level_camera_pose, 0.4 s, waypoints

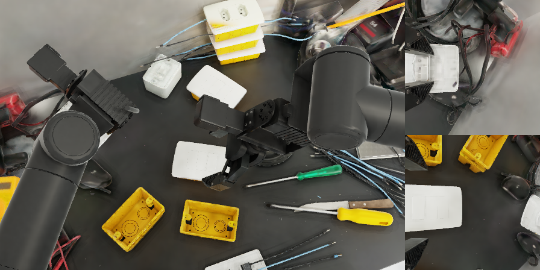R 13 775 295, -49 87 7, 15 0 99, 96. L -251 764 371, -40 87 29, 59 0 81, 42. Camera 865, 0 92 40, 100 0 0
R503694324451587507515500599096 L437691343460587529559500581042

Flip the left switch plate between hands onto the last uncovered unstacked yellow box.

L437690343460587529559500581024
